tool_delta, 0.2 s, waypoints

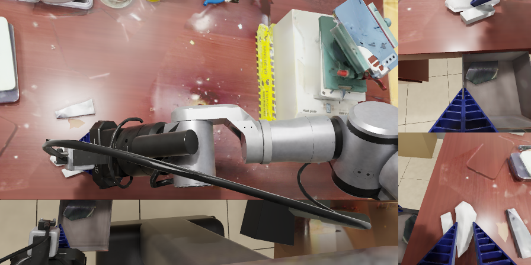R -54 693 52, -71 70 -3, -11 -7 99, 27. L -80 736 -94, 3 78 63, 100 0 -5, 2. Camera 710, 28 95 15, 96 -28 0

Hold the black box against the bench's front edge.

R499488499508500497490 L500497500500500500498
